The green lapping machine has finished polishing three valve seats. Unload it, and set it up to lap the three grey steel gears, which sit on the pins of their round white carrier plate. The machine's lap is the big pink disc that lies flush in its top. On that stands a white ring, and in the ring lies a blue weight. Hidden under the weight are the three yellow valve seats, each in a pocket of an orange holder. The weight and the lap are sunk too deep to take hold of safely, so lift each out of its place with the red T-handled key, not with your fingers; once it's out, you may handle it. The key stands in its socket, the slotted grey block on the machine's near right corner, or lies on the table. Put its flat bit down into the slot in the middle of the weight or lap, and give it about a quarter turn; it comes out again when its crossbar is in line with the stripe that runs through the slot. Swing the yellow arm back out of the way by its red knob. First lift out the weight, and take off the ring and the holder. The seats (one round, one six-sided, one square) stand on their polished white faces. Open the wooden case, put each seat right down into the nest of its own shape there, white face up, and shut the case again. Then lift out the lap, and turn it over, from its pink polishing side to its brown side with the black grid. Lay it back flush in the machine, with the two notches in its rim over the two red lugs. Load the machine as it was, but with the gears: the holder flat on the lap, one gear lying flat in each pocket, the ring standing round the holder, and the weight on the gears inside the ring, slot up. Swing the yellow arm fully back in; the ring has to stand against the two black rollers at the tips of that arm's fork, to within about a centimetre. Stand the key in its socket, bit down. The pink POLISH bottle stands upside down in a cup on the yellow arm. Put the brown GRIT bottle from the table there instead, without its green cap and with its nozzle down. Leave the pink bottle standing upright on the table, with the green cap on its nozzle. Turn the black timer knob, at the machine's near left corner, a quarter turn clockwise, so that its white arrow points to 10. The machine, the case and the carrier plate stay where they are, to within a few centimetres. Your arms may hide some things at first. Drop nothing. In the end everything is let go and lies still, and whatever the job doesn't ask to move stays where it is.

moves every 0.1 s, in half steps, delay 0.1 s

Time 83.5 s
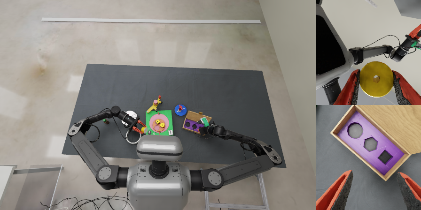C569 R583773306487594531593500537058 L478742299585503448550525583041

hold
hold
hold
hold
hold
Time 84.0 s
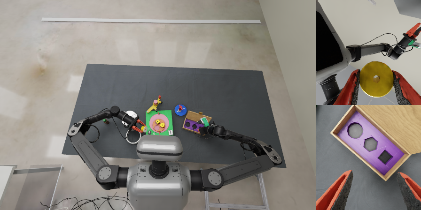C569 R583773306487594531593500537058 L478742299586502449549526583041

R486500508504494501500
R444498530514474506500
R384492551528448513500
R321482558543426521500
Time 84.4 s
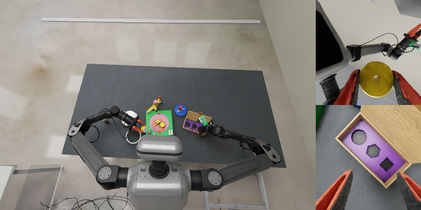C569 R577772310482591536589499547058 L478742299586502449549526583041

R272468545553410527500
R238452515561398531500
R224434478566396536500
R233418437568400541500
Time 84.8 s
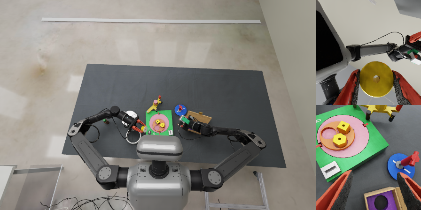C569 R530761319436562545540477589058 L478742299586502449549526583041

R262410405564408542500
R308416392556424538500
R360430402545442533500
R414456431525464522500
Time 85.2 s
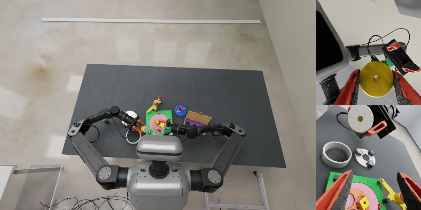C569 R493744302406527521502444583058 L478742299586502449549527583041

R462484467509484510500
R487498491
hold
hold
